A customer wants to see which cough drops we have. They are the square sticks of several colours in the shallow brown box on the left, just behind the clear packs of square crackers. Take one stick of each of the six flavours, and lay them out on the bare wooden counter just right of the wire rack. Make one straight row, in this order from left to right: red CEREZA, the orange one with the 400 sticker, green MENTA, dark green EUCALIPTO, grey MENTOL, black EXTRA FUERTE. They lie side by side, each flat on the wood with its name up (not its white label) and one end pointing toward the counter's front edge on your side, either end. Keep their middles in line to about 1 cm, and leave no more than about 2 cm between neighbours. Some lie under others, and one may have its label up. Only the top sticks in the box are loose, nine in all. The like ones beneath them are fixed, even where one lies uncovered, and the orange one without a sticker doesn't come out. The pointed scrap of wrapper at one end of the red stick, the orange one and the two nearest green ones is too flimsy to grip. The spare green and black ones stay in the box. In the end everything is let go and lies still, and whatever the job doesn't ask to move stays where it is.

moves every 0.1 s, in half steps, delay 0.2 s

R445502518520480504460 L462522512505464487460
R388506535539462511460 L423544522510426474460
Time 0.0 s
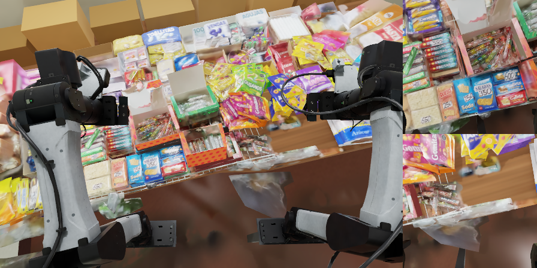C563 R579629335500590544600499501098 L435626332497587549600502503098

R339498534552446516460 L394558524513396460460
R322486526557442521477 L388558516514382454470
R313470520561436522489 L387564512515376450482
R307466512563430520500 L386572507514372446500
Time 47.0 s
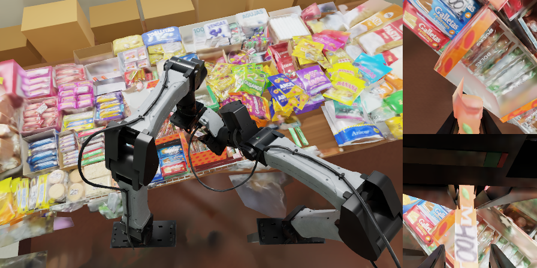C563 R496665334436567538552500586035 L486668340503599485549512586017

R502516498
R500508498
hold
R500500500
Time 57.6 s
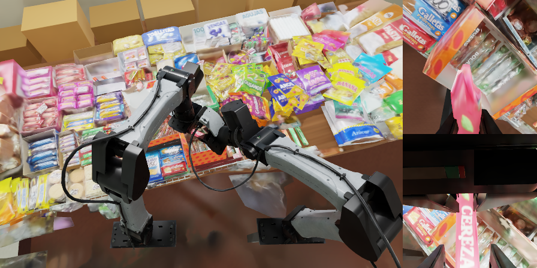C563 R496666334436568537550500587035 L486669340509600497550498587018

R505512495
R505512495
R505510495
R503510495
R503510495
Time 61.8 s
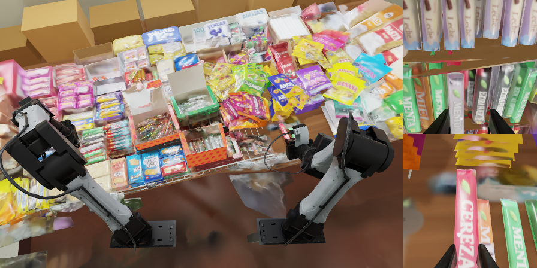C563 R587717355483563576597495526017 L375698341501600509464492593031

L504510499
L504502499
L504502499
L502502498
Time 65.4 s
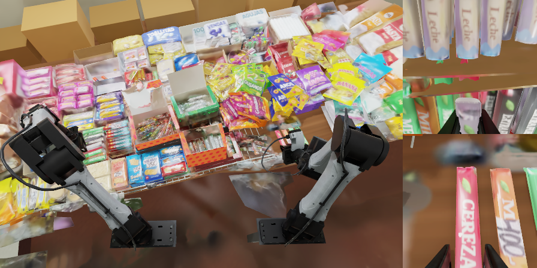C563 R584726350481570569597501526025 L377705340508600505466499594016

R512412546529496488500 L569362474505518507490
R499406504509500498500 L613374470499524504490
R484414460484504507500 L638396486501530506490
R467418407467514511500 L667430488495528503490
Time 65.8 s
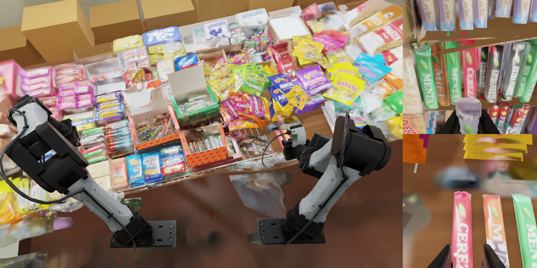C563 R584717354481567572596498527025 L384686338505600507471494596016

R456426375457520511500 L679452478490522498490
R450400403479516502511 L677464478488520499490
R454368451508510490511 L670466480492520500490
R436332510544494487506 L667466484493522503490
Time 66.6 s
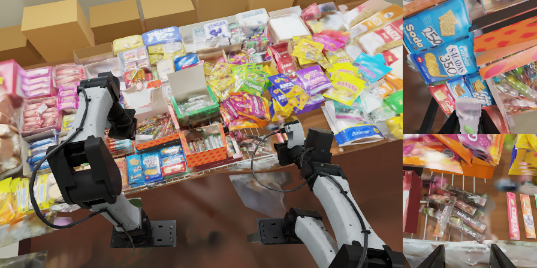C563 R559675336476566571594497535035 L444675336510599491513507599016

R317420494517436508500 L660460509506536499490
R316432488509436506500 L665464531513540497490
R319438484505438505500 L671474542515542495490
R326438490505446505500 L612482529511526496490
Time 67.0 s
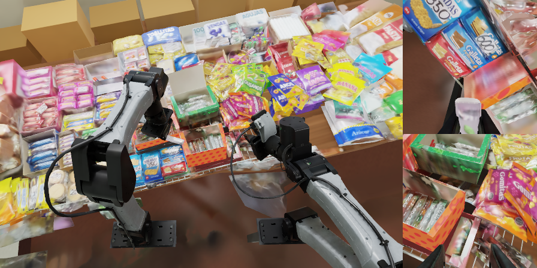C563 R527661334448559562574495567035 L471671336506599489539507592016

R331442495505452505500 L551486511507508497490
R388472504501470504500 L508486502504496499490
R443500510498486502500 L499484504504494499490
R481516512496496499500 L499484504504494499490
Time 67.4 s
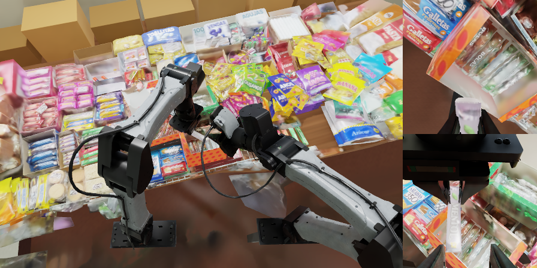C563 R499655332433559545552495585035 L486670339507599491552504585016

R485512511496496499500 L499484504504494499490
R487500511 L498488502504494501490
R490492510 L498490500
R490490508503496505500 L498490500
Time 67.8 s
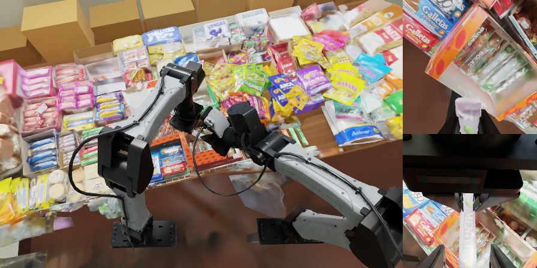C563 R498659332434563542551496586035 L486670340507599492550503586016

R490490508503496505500 L498490500
R492490508 L498492500
R492490508 L498492502
R492490507 L498492500
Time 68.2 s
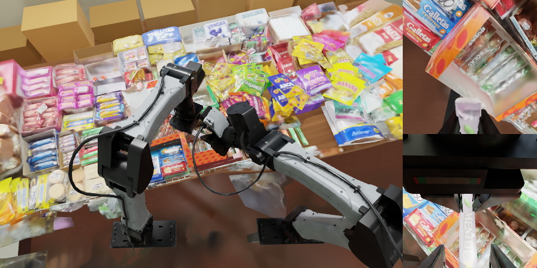C563 R498659332434563542551496586035 L486670340507599492549504587016

R495492505 L498494500
R497494503 L500496500
hold
hold
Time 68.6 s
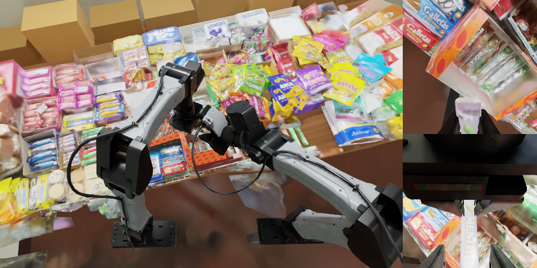C563 R497658333432561541550497587035 L486668340507600493549502587016

hold
hold
R501532506491502494500
R497562512484502488500
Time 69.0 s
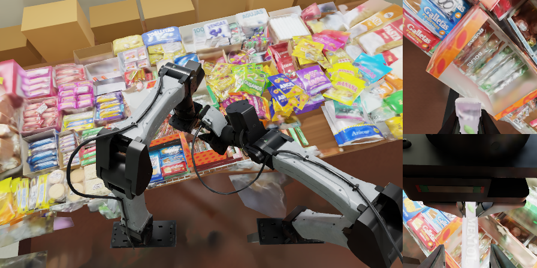C563 R496658333432561541549497587035 L486668340507600493549502587016

R500568510483502486500
R503554505488502489500
R503522503495502497500
R506508501
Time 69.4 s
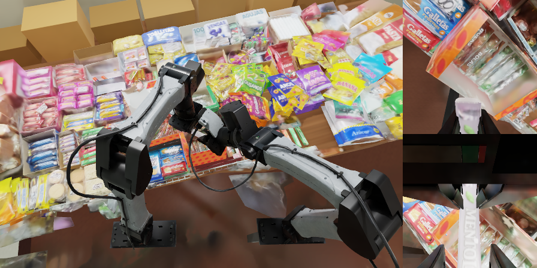C563 R495667334436568536549500587035 L486668340507600493549502587016

R506506501
R506506501
R506504501
R506504501
R506504501
R504504499
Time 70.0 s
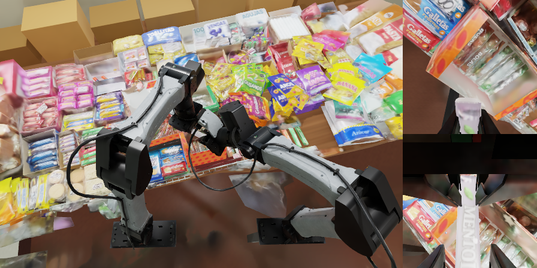C563 R496668334436568536549501587035 L486668340507600493549502587016

R502502498
hold
R500502498500500500464
R500502498500500500464
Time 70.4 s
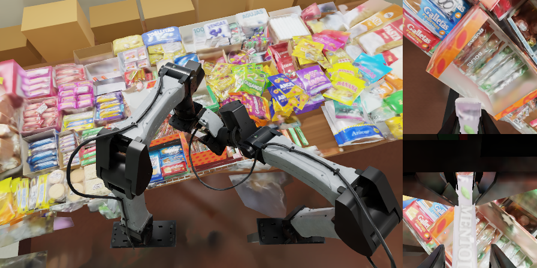C563 R496668334436568536550501587035 L486668340507600493549502587016

R500502498500500500485
R502502498500500498485
R502502498500500498485 L498502500500502500525
L498500500500502500525
R538502484502498498490 L474478517504502501519
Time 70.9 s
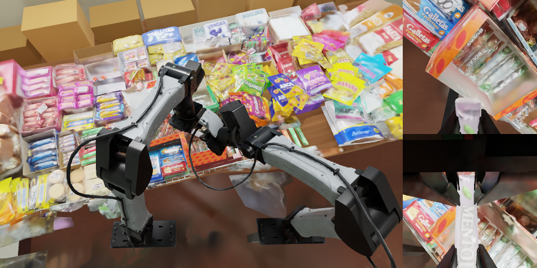C563 R496668334436568536549501587016 L486668340507600494549502587021

R577504468505496497490 L447454535510502500500
R623498482515502497490 L388468551518490504500
R640486505527504500490 L342496555523482509500
R648478533539508500490 L312518542522476513500
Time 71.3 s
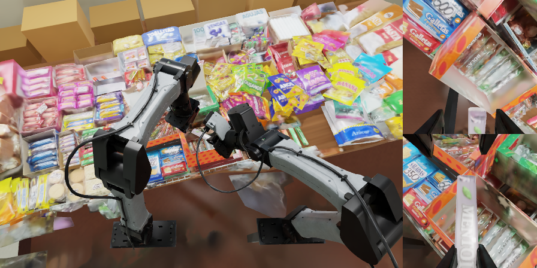C563 R508669332439569538552499585016 L479664344508600497547499588040

R645476547547506500490 L305526528517476514500
R656464565552518497490 L307530512511472515486
R668460574552528495490 L311534501506468511486
R682468567545536492490 L316534490502464511493
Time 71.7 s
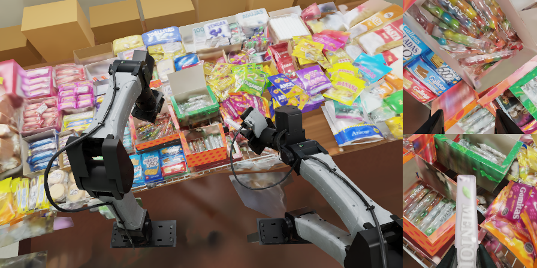C563 R537665343447558562565482573016 L448667353502599511529489595033

R688482558535540489490 L318536488500462508500
R671542532511536494490 L319544495502458509500
R655594512491530502490 L317554504503454507500
R637622510480524508490 L319554505501454504500
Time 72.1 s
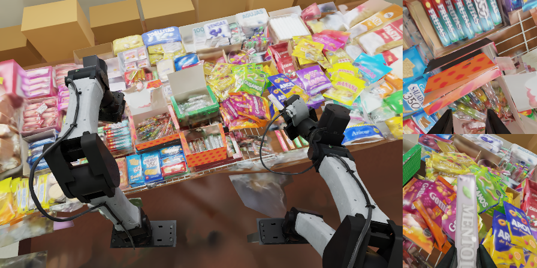C563 R571660356471541586581463545016 L416671353494599515505485599027

R631620521481522510490 L321544503501456504500
R610624522479516514490 L353562478491464496500
R599626524478514516490 L384586452480470489500
R587630523480512516490 L413604468478478487500
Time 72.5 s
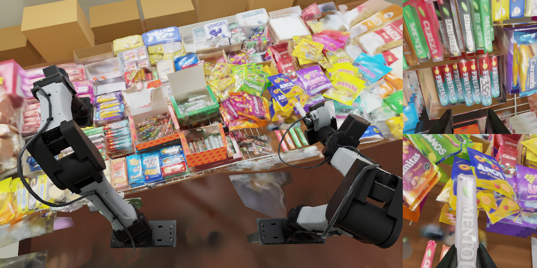C563 R596684358483553583591475534016 L388679352489599513481485597027

R581634522480512518490 L425608496482486488500
R581630524482510516490 L453610508484494488500
R584624529486510515490 L476612499483496486500
R556574523494506507490 L490576492488498489500
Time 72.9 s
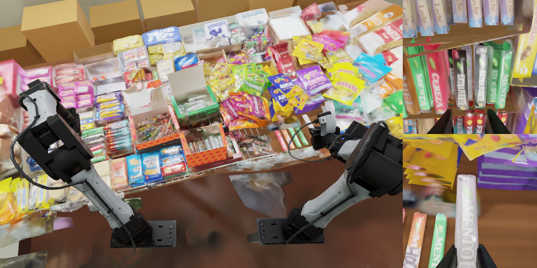C563 R610709360484564575596491528016 L375696350495600502471497596027

R526528514 L492542492493498494500
R506496511504496499490 L489512493
R505490513506496499490 L489506495
R502492511504496499490 L491508494
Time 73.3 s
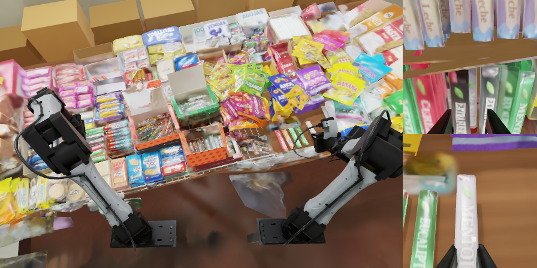C563 R617719362485567573597496525016 L375704350499600497471503596027

R500496508 L491508494
R499498506 L493510494
R497500503 L495510495
L501508496
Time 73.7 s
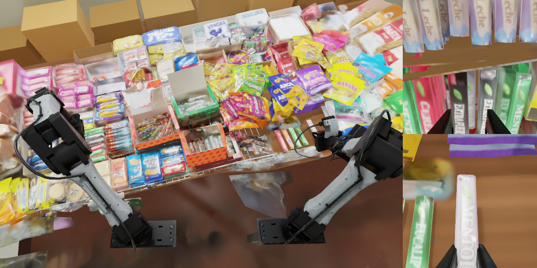C563 R617718363484565574597494525016 L374704350499600497470502595027

L500506498
hold
hold
hold
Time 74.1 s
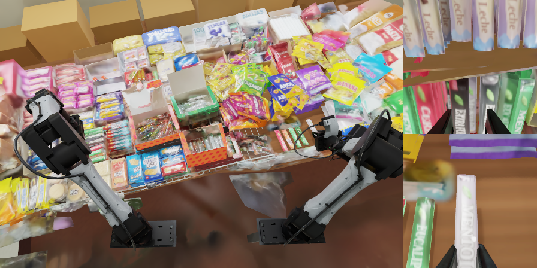C563 R617718363484565574596495526016 L374705349500600497470503595027

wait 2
R493518494497502503490 L505516495497498497500
R484538490492504508490 L508534490493498494500
R481548485490504510490 L511546486490498492500
R480546481489504512490 L512550484490498492500
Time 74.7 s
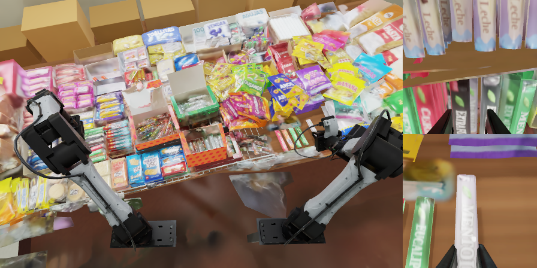C563 R617720363483566574596495526016 L374707349501600495470505595027

R487530485492504508490 L508536490493498494500
R488520489493502505490 L506520493
R491510494 L503508497
R493508494 L503504497
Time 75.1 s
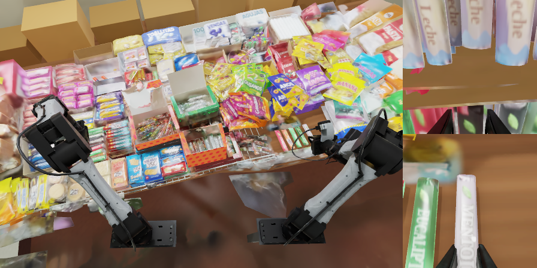C563 R615726361481568571597500525016 L376714347505599490470511595027

R495506495 L503504497
R495506495 L503504497
R495504495 L500502498
R495504495
R497502495
R497502497
R497502497498502502514
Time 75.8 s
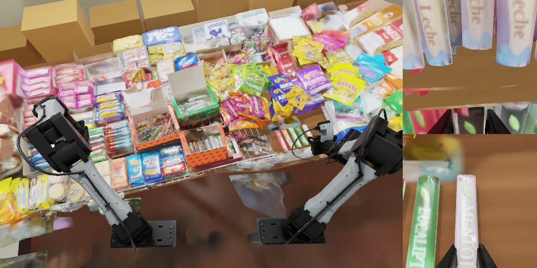C563 R615726361481568571597501525016 L376714347505599490470511595027

R494500499498502500508
R494488507502500498505 L503502497
R495474513505498495500 L503502497
R501444525510498490500 L503502497
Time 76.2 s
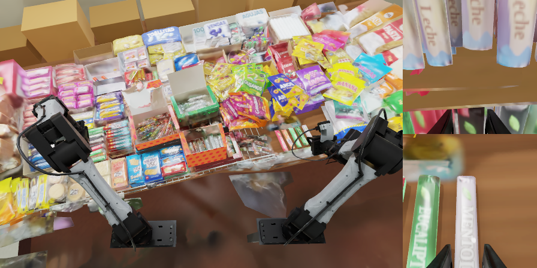C563 R615726361481568571597501525023 L376714347505599490470511595027

R509416535518498485500 L503502497
R512420531516498485500 L503502497
R508442520510500490500
R502468511505500495500
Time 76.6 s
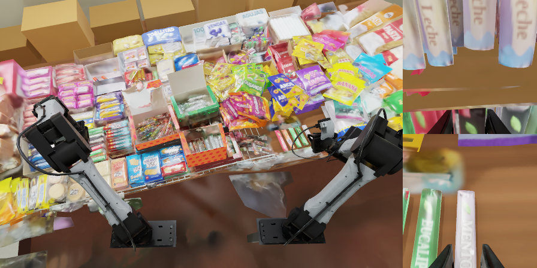C563 R616720364482565574596496527023 L376714346505599490470511595026

R501476506
R501476506505500495500
R500476508505500495500
R499478506
R499486504
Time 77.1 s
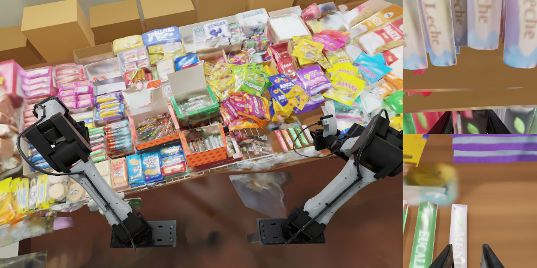C563 R616718365483564575596494527023 L376714346505599490470511595027

R498496498
R499504496
R498504498
R502500500
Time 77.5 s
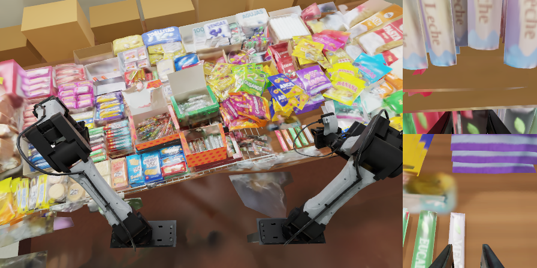C563 R616716365484563576596493527023 L376714346505599490470511595027

hold
hold
R488466481492500507500 L500498500500500500474
R476434462485502511500 L500500500500500500474
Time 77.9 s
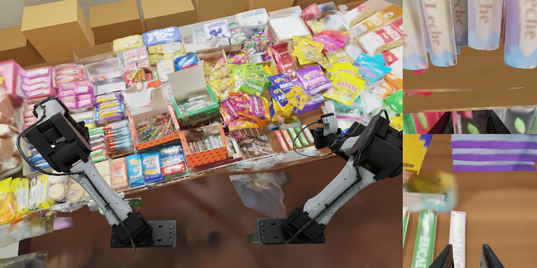C563 R616716365484563576596492526023 L376714346505599490470511595027

R450400431480504514500 L499486506503500503484
R431386413480508516500 L497470512505500505484
R413388405482508515513 L497444522510502508484
R408388414487506511513 L497418532515504514490
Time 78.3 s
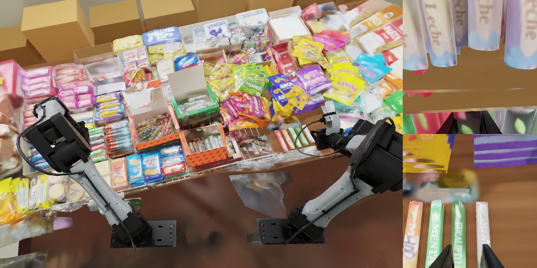C563 R607702354479571567597506525023 L376714346505599490470511595017

R413384448502502500506 L495396540521506517490
R419382476516498491500 L497386540522506519490
R409402494518494492500 L528370510520510511490
R396426497513492495500 L562358479516514500490
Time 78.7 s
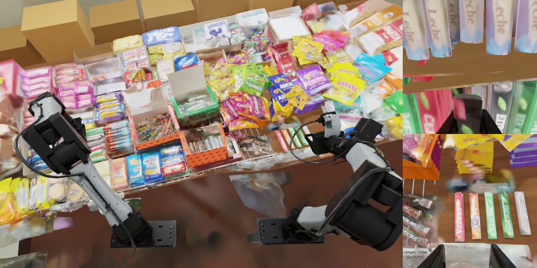C563 R591679343479570568597504526035 L374704349500600497469503595017

R375452499508486500500 L601360471513520499490
R363462500506484499500 L626368479510526502490
R349464497506476501500 L666408483500530498490
R343462498510472502500 L690442483493528494490
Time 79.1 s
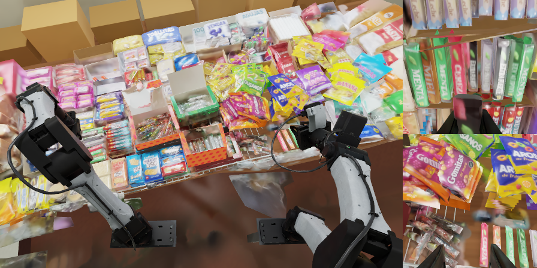C563 R568665344472562573592496539035 L385684343497600501473498596017

R334462492507466504500 L699464481489528493490
R325464486505462505500 L693470479489528495490
R322464479503456505500 L687466480490530498490
R320458479503454503500 L681464479490530498490
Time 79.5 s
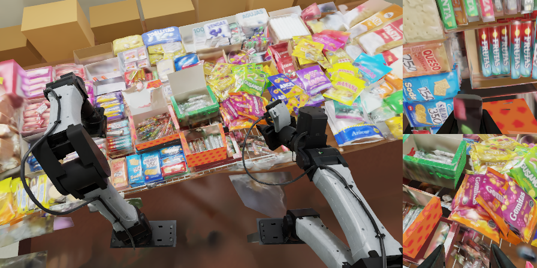C563 R536659340452557566578494562035 L417677339501600494493506600017

R322470473498454500500 L677466476490534500490
R322476471497452497500 L675468475490534500490
R385498491495472495500 L675470486494540499490
R445518508493490494500 L674466502500544498490
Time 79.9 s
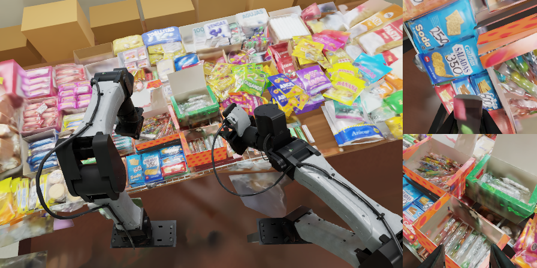C563 R504653332432556547554495584035 L447674335499599485515515598018

R484526519493502492500 L684466531511548494490
R489522520493502494500 L695478545514550493490
R490512518 L634488532508534493490
R492504517 L569492513503516495490
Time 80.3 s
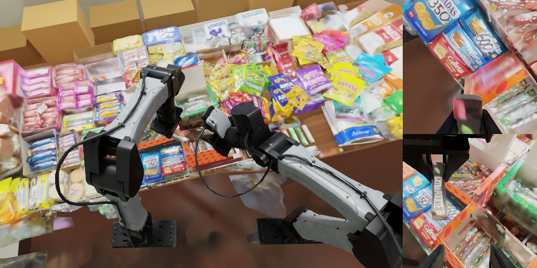C563 R498657331431560541550497587035 L477669338495599490543511590018

R492498517 L521490505
R494496517 L511488505
R494496517 L511488505
R494498517 L511488505
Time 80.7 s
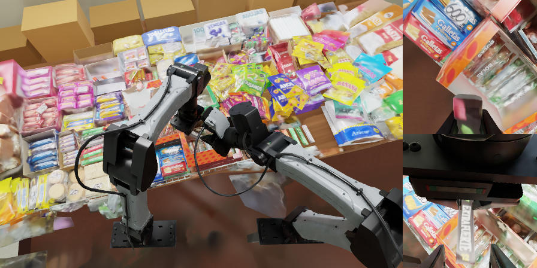C563 R498658331432561541550497587035 L484670339495599491549510586018

R495500513 L511492505
R498502508 L510498500
R499500504 L506502499
L504504499
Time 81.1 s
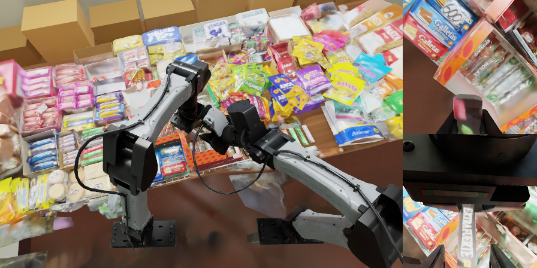C563 R497658333432561541550497587035 L485668340496600493549508587018

hold
hold
hold
hold
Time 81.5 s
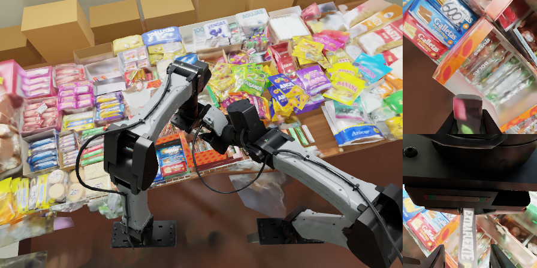C563 R497658333432561541550497587035 L485669340496600492549509587018

R497530505493500494500
R490560508486502489500
R492566507485502486500
R497550505488502489500
R498520500495500495500
R497506497
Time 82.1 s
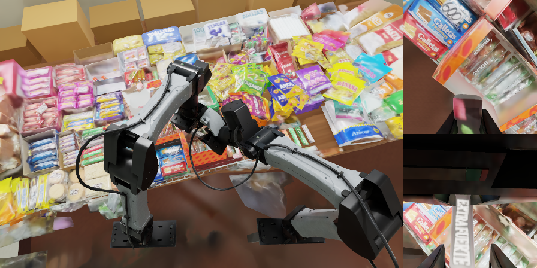C563 R496667335437568537551500586035 L485669340496600492549509587018

R497502495
R497502495
R499504494
R497504493
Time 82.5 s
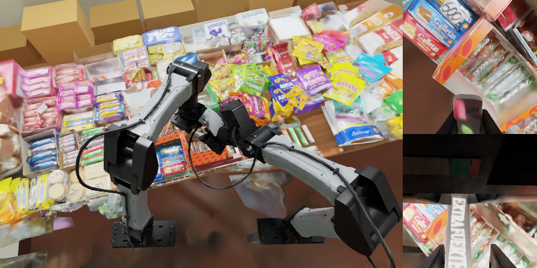C563 R496667336437568537551500586035 L485669340496600492549509587018

R499502494
R499502496
R500498498
R500496500502500502500
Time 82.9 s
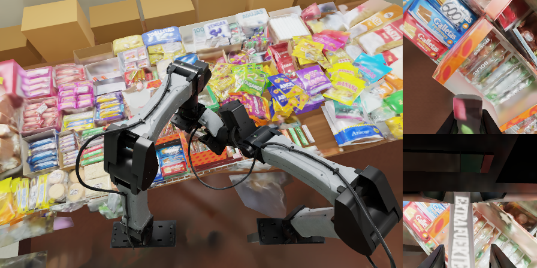C563 R496668335438569537551500586035 L485669340496600492549509587018

R500498500502500502464
R498498500502500502464
R500498502502500500483
R500498502502500500484
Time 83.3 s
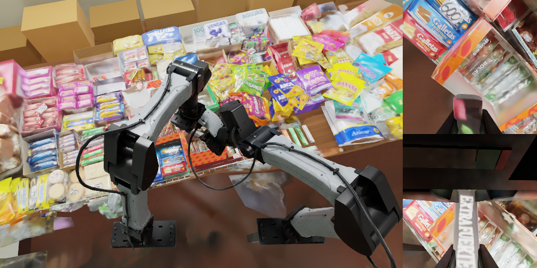C563 R496668334437569536550501586017 L485668340496600492549509587018

R500498502502500500484 L500500498500500500524
L500500498500500500524
R536500485502498498490 L483472504500502498518
R573504467503494497490 L467446511501502494500
R618504475511498496490 L441446507505502487500
